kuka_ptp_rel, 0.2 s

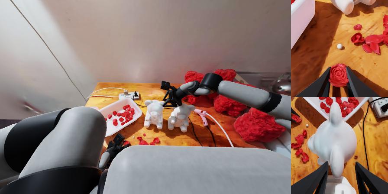R joints -35 60 -47 -131 25 42 -40, 436 -45 191, 9 59 -80, 99 -15 0, 44. L joints 5 86 -65 -121 23 -23 19, 261 173 19, 66 -50 -56, -61 -79 -1, 24. Torso joints 635. Base. Camera 64 61 621, 69 1 -72, 2 -100 1

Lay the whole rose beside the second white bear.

R: GRIP(44.0)
L: GRIP(17.4)
